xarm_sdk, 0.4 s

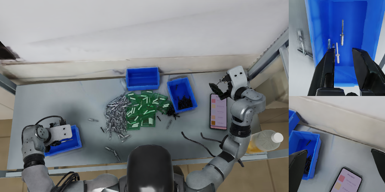R 374 -268 197, 71 32 -63, 39 -92 -3, 82. L 184 358 64, 3 -13 -99, -97 -24 0, 22. Camera 51 25 989, 32 -1 -95, -2 -100 0
right.set_servo_cartesian([373.8, -268.3, 196.8, -177.7, -50.8, 21.4])
right.set_gripper_position(850)
left.set_servo_cartesian([183.5, 358.4, 64.4, 180.0, -7.8, -76.1])
left.set_gripper_position(230)

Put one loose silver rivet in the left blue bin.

left.set_servo_cartesian([183.1, 358.0, 107.4, 179.4, -8.4, -75.6])
left.set_gripper_position(235)
